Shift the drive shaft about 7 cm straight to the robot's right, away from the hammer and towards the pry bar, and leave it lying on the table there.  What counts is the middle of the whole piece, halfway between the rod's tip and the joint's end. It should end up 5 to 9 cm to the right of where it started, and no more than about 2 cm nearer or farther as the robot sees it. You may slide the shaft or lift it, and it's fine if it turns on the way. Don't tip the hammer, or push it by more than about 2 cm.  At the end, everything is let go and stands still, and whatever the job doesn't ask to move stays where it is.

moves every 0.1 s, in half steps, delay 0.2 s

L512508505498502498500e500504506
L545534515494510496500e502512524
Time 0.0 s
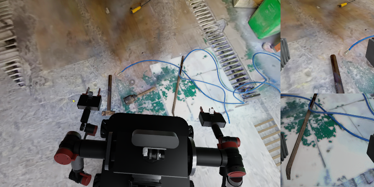C572 R615797323504564577600502493070e621775200 L419793359509536593600501490070e405781221

L588560528490520495500e502524550
L633580536483530493500e504532576
L667590538479538493500e505536600
L691594532478546496500e507532618
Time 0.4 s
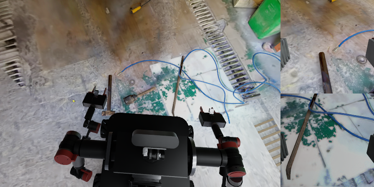C572 R615797323504564577600502493070e621775200 L437804365522543588597496477070e406785232

L698594522478554504500e508526634
L691590506479556510500e509514644
L666588494479556518500e511500648
L629586486480556526500e511486646
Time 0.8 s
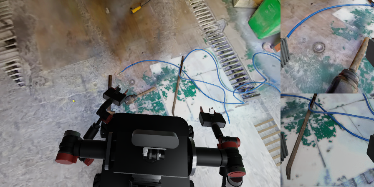C572 R615797323504564577600502493070e621775200 L478825369551557565582491444070e407790258

L587580486482550529500e510474638
L545572491486542531500e507466622
L514562499488534531500e508460606
L492550507490526527500e506462586
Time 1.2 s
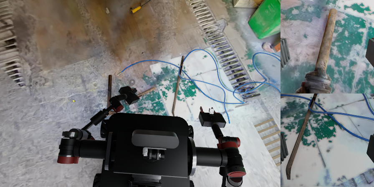C572 R615797323504564577600502493070e621775200 L499843366555576535557497418070e409786285

L483534509493518521500e504468560
L486518505497510512500e502482534
L496506500e501494512
L500504496
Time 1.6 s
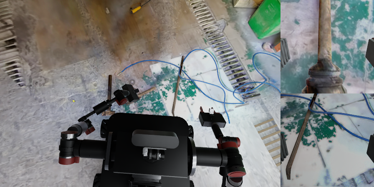C572 R615797323504564577600502493070e621775200 L496850367547585524545501411070e410780300

L502504496
L502504496
L502504496
L500504496
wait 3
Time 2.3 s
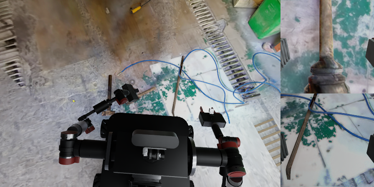C572 R615797323504564577600502493070e621775200 L496850367546585524544501410070e410779301

hold
L502512502500500500493
L504524504500498500493
L506526504
L508526503
L506526506498498498500
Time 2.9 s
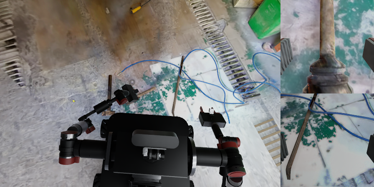C572 R615797323504564577600502493070e621775200 L496855367546586524545501411064e411779301

L506526506
L506526506e524504494
L506526504500498500486e523504492
L506524502500498500486
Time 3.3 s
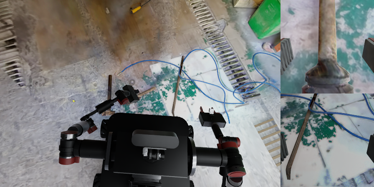C572 R615797323504564577600502493070e621775200 L497861369546586524546500411064e415780301

L506522502500500500493
L504520502
L504518502
L504516502
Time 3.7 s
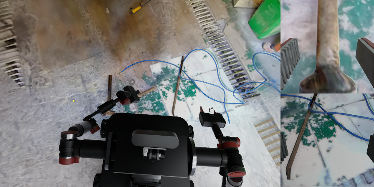C572 R615797323504564577600502493070e621775200 L498866369546586524546500411051e419780300

L504514502
L504512502
L504512502
L504510502
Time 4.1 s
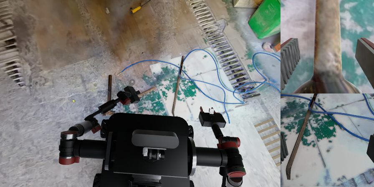C572 R615797323504564577600502493070e621775200 L499869369546586524546500411051e421779301

L502508502
L502508502
L502508502
L502508502
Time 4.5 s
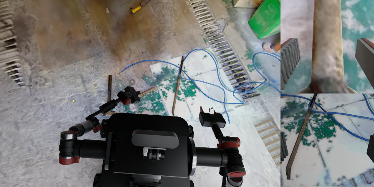C572 R615797323504564577600502493070e621775200 L499871369546586524546500411051e423779302

L502508502
L502506502
L502502500500500500460
L500500500500500500460
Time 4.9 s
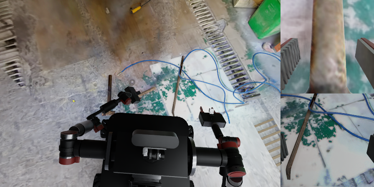C572 R615797323504564577600502493070e621775200 L499873370546586524546500411051e424778302

L500500500500500500460
L500500500500500500471
L500500500500500500476
L500500500500500500476
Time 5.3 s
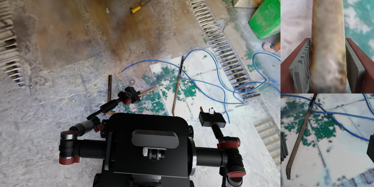C572 R615797323504564577600502493070e621775200 L500873370546586524546500411025e424778302

L500500500500500500475
L500490500
L500480500
L500486500
L498496502
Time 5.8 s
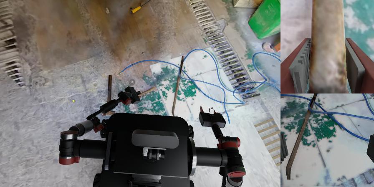C572 R615797323504564577600502493070e621775200 L499872369545586523546500411025e423778302

hold
hold
L506498502
L510496501
L518496501
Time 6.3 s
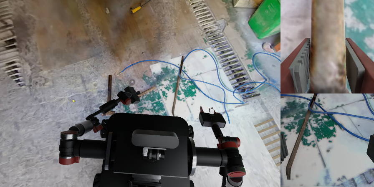C572 R615797323504564577600502493070e621775200 L499871369545586523546500411025e423779302

L524496500
L530494502
L534496501
L534496501
